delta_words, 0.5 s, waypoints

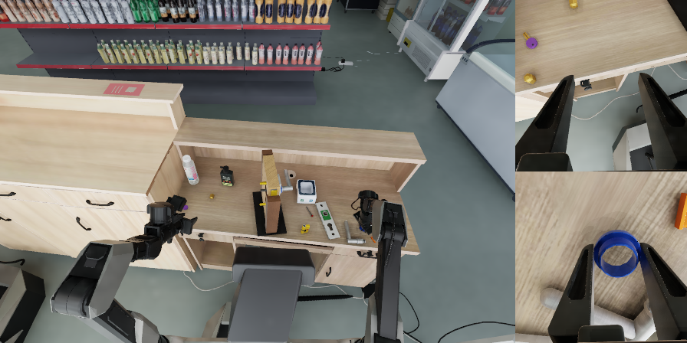R 482 986 506, 25 96 11, 40 0 -92, 32. L -253 754 430, 24 63 74, 95 2 -32, 47. Camera 1013, 0 76 65, 100 0 0

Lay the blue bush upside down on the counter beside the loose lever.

R left 2 down 14 near 3 tipleft 1 close 32 L right 0 tipaway 0 open 1
